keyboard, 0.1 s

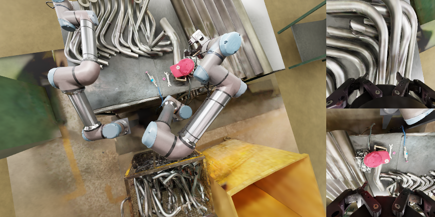R 257 576 410, -9 87 48, -98 1 -21, 88. L -601 860 776, -12 96 25, -97 -17 19, 88. Camera 992, 11 99 8, 99 -11 0

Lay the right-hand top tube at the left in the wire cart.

-
